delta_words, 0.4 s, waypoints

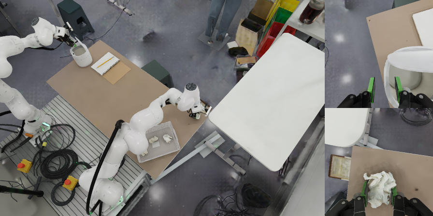R 239 1420 634, 21 97 -13, -52 0 -86, 40. L -731 1296 1216, 34 90 27, 60 1 -80, 37. Camera 1449, -1 90 44, 100 1 0

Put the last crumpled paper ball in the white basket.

R left 72 up 66 near 74 tipaway 3 cw 8 tipleft 2 close 40 L left 1 up 90 away 8 tipnear 1 close 37
